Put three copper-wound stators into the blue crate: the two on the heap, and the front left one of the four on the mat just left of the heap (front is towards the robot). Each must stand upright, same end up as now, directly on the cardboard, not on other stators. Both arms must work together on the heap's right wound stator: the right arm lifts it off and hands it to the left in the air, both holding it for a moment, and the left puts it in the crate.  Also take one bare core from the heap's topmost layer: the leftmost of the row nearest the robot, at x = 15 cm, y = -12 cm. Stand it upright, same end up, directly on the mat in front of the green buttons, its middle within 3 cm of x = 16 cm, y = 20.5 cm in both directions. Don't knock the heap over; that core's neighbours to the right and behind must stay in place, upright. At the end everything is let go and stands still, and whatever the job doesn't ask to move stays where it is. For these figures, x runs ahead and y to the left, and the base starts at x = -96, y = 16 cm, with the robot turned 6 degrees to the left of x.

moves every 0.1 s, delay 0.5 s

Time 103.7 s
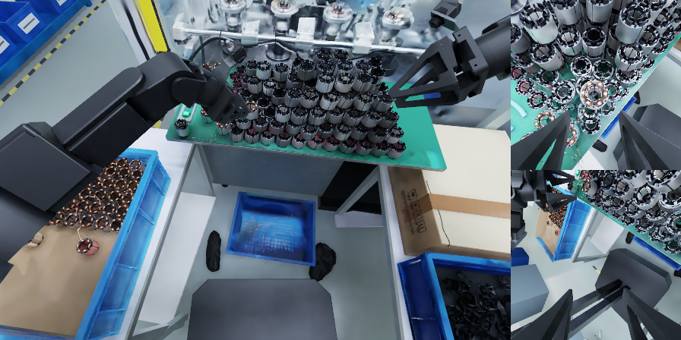C559 R556568322427568502565568534052e638541259 L491597348556573539556501417052e405571280

L503505504
L504506503
L504505503
L505505502
L503503502
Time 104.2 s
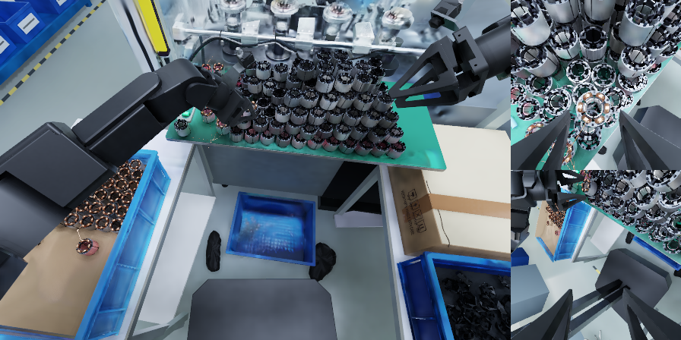C559 R556568322427568502565568534052e638541259 L495602351556574538556500417052e409572282

L501502501
hold
hold
hold
L500499500500500500460
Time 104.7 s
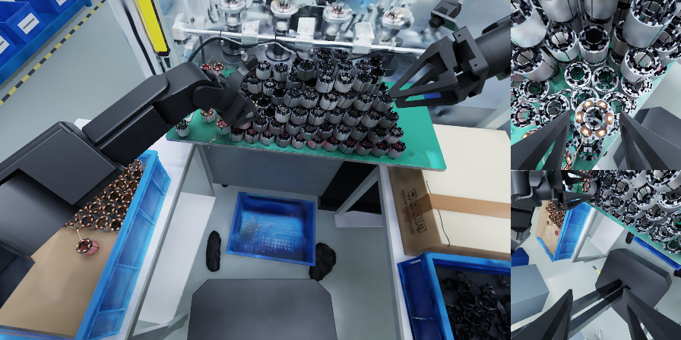C559 R556568322427568502565568534052e638541259 L497605352556574538556500417052e411573283

L500499500500500500460
L500499500500500500462
L500499500500501500467
L500499500500500500467
L499499500500500500467
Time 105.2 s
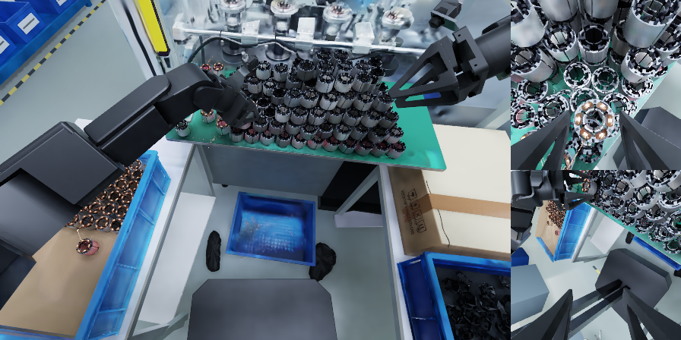C559 R556568322427568502565568534052e638541259 L497605352556574538556500417045e411573283

hold
hold
hold
hold
L495488496
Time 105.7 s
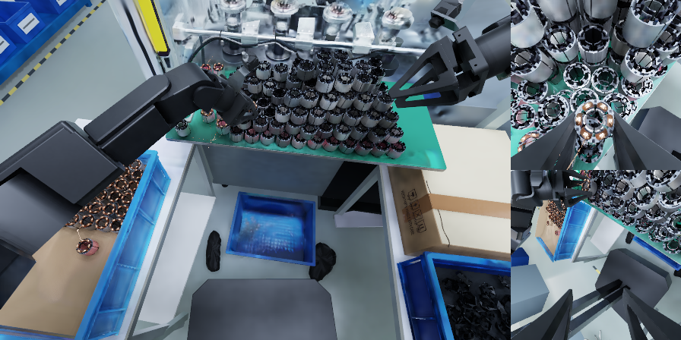C559 R556568322427568502565568534052e638541259 L497605352556574538556500417035e411573283

L490477492500499500490
L480478487501496499490
L469484485502494499490
L463498480500493500490
L465508476499493500490
L466507478500493500490
L466503480501492499490
L465502480501492500490
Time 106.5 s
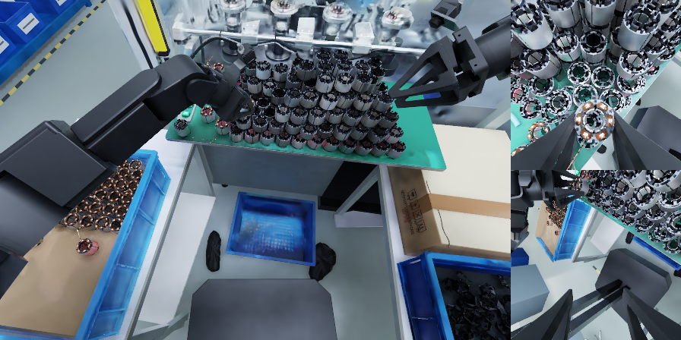C559 R556568322427568502565568534052e638541259 L494599350554574540558501419035e408572281

L465504479501493501490
L465503480501493500490e479499465
L464503480501492500490e480497464
L465504480501491500490
L465504480500493502490
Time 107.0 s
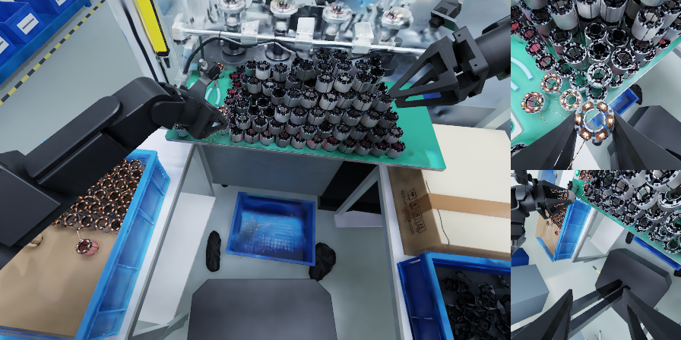C559 R556568322427568502565568534052e638541259 L478602341549574546569499428035e396573267

L465503481501493502490
L465502481501492501490
L465504478500493501490
L466503479500493501490
L465503479500492501490
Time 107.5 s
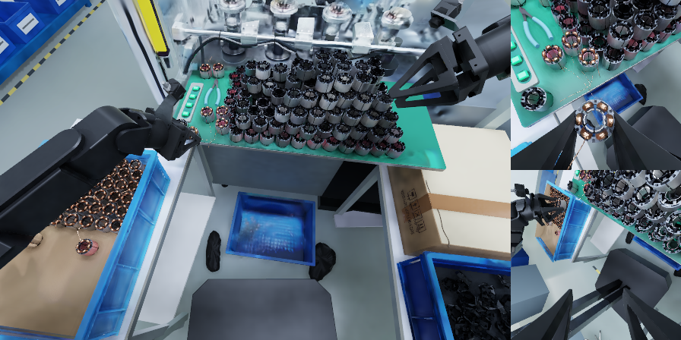C559 R556568322427568502565568534052e638541259 L462606332543574552578498438035e386571252

L466502479500493501490
L467503478499493501490
L466503480500493501490e488478473
L467503480500493501490e489478474
L466504480499492501490
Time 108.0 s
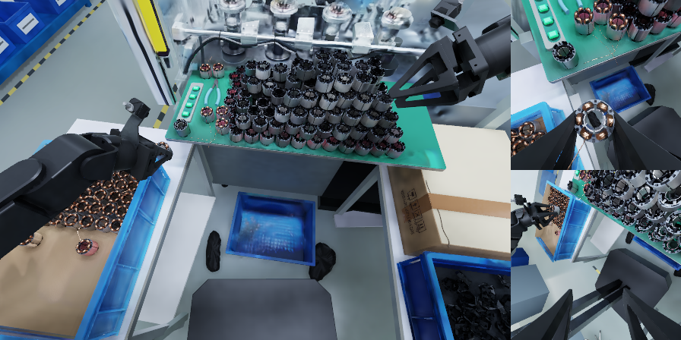C559 R556568322427568502565568534052e638541259 L446609324534574558586500450035e378565238

L467502480500493501490
L467501481500493502490
L467503479499494502490
L468502481500494501490
L466503481499493502490
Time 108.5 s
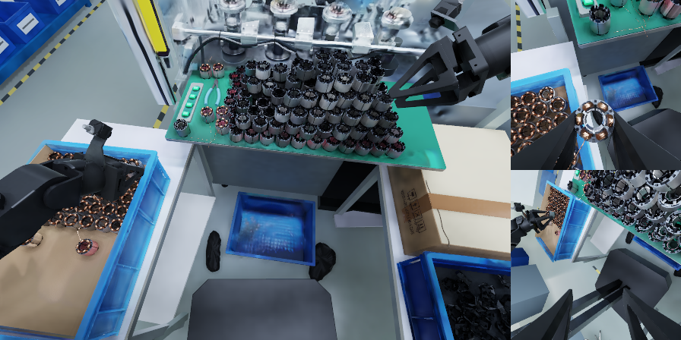C559 R556568322427568502565568534052e638541259 L430613314526574562593499462035e372556226

L465504482499493502490
L465504482499493503490
L462505482499493503490
L463505483499493503490
L461506483498493504490e499481492
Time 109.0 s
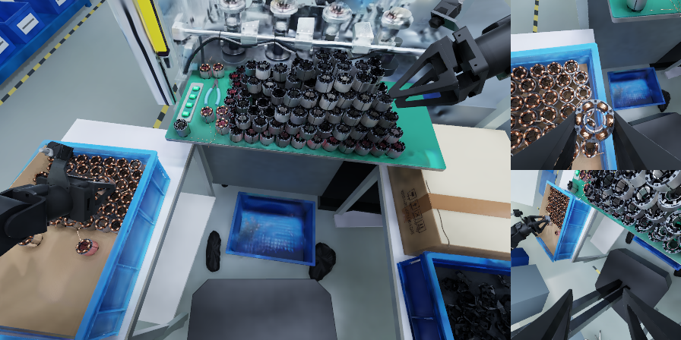C559 R556568322427568502565568534052e638541259 L415615305518573566597498475035e368543218

L464505484499493502490e500487487
L463505484500491501490
L463509481499491501490
L464510481499491501490
L465516482499491501490
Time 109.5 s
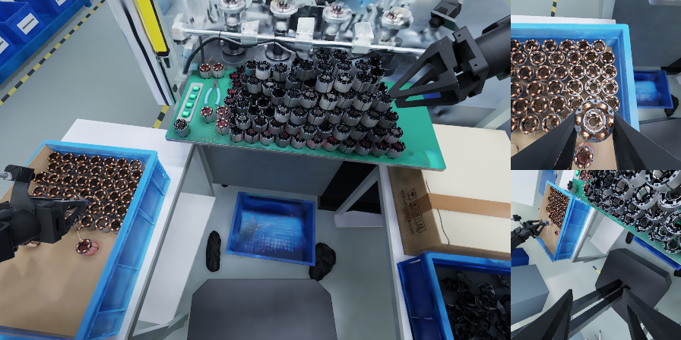C559 R556568322427568502565568534052e638541259 L400618295510573567599498488035e366531215

L467520483500491501490
L474529485499493501490e504520489
L482534489499495500490
L489534495500497501490
L492531497
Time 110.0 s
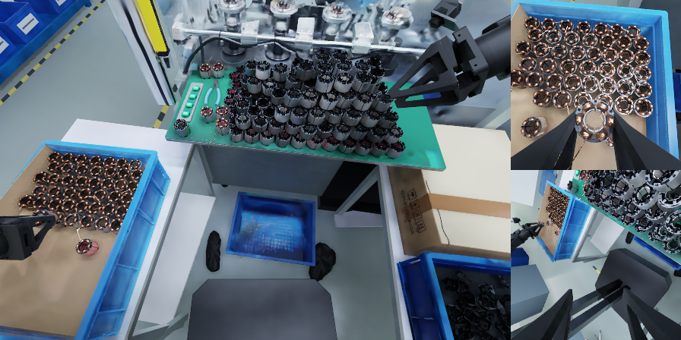C559 R556568322427568502565568534052e638541259 L385621288501574568600499499035e367528209

L496524498
L496520497
L496518497
L496515498
L497513498
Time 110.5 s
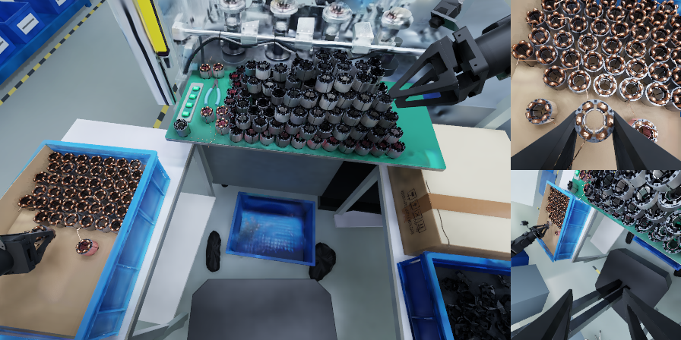C559 R556568322427568502565568534052e638541259 L377635284496574567600500507035e369538206

L497508498
L498507498
L498508499
L498509499
L498509498
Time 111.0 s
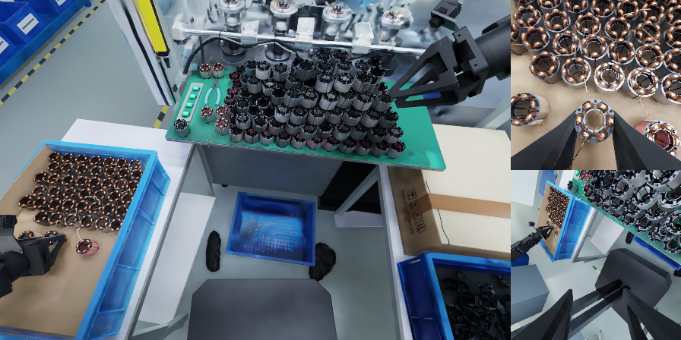C559 R556568322427568502565568534052e638541259 L377644283495574567600500507035e371546205

L498508498
L498505499
L498502499
L499501498500500500520
L499501499500500500520
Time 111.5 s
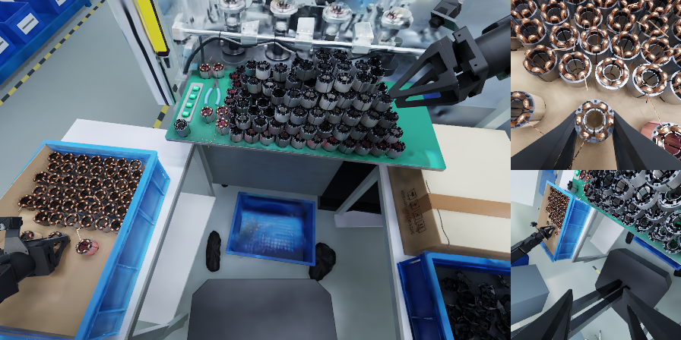C559 R556568322427568502565568534052e638541259 L377647284495574567600500508035e372549205

L498501498500500500517
L497501498
L498501498
hold
hold
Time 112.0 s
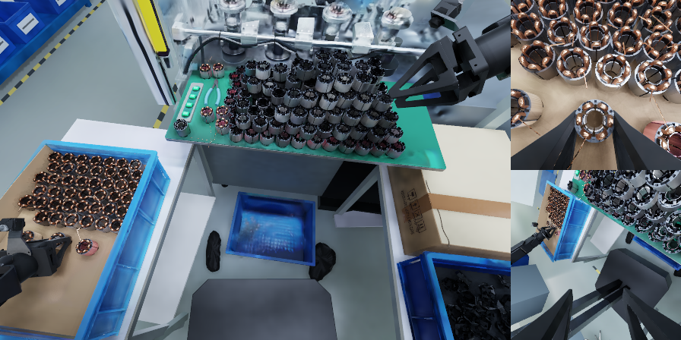C559 R556568322427568502565568534052e638541259 L377648283495574567600500508035e372551205

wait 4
L500490497
L501480494
L503466491
L504453496
L505452500501504501500
L509459499500504500500
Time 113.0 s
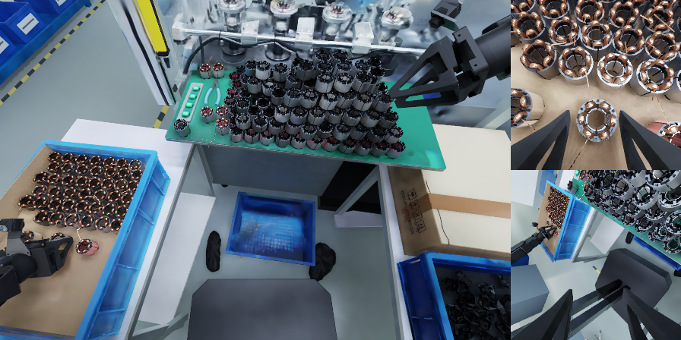C559 R556568322427568502565568534052e638541259 L376648283495574567600500508052e372549205

L511470500501503498500e498474495
L510477502e500484492
L507485505
L508493501
L507499499
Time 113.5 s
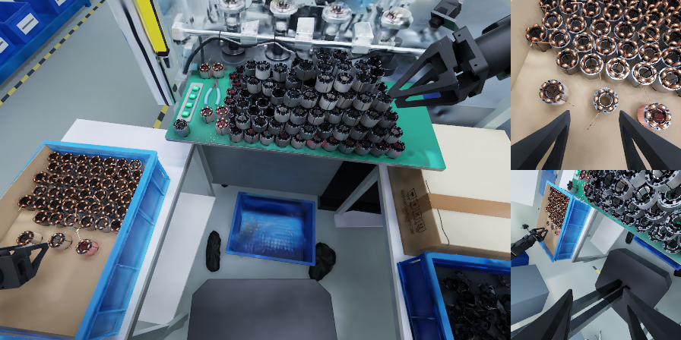C559 R556568322427568502565568534052e638541259 L374634276492574566599501510052e369534203

L506499500
L506498501
L506498501
L505499500
L502499500
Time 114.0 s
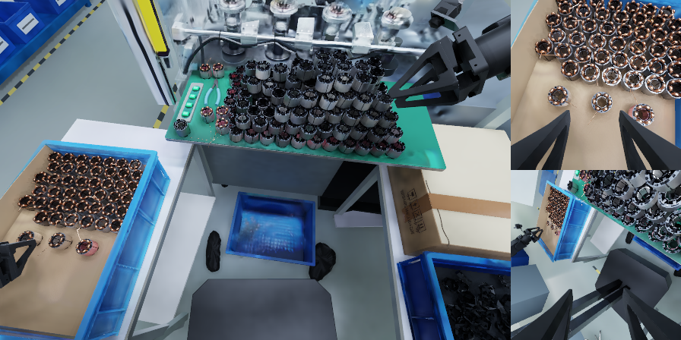C559 R556568322427568502565568534052e638541259 L375626276493574567600501509052e368527201

hold
hold
hold
hold
hold
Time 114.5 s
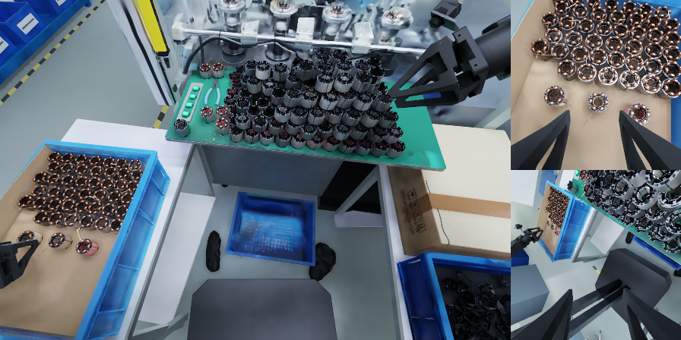C559 R556568322427568502565568534052e638541259 L376626277495574567600500508052e368527201

hold
hold
hold
hold
hold
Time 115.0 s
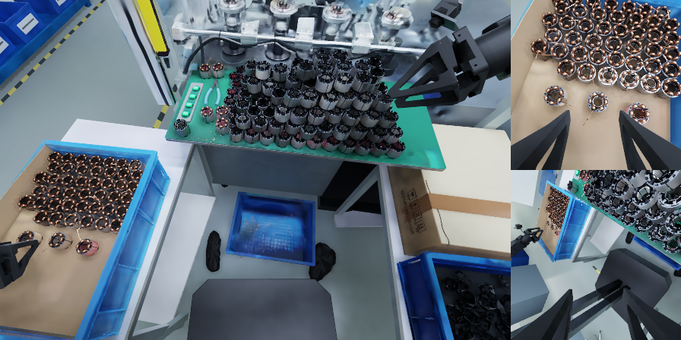C559 R556568322427568502565568534052e638541259 L376626277495574567600500508052e368527201

hold
hold
hold
hold
hold
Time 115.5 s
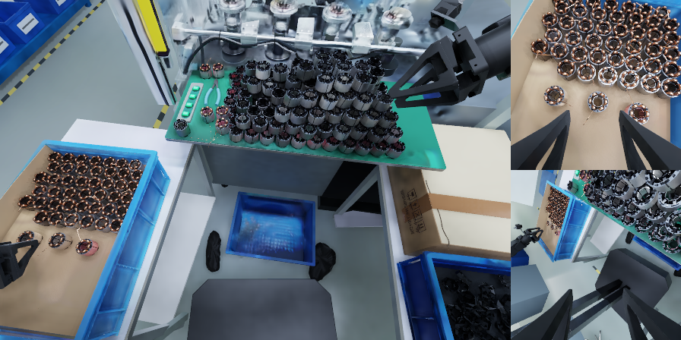C559 R556568322427568502565568534052e638541259 L376626276495574567600500508052e368527201

done
